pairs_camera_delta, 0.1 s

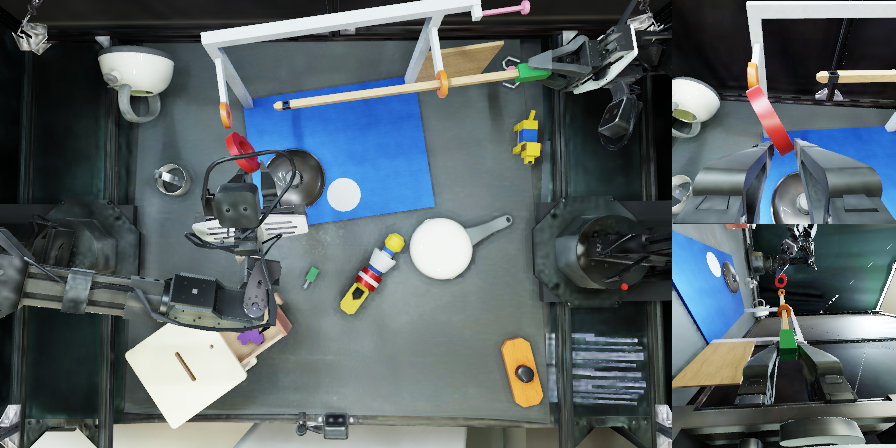R 282 -230 656, -99 15 -1, 0 -7 -100, 20. L -120 -81 665, -6 -88 47, 100 -7 -2, 16. Camera 870, -1 -6 -100

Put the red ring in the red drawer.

R: position x=+0 y=+0 z=+0 rotation rx=+0.0 ry=+0.1 rz=-0.1 grip=-12 | L: position x=-9 y=+33 z=+11 rotation rx=-6.6 ry=+1.4 rz=-2.2 grip=-16
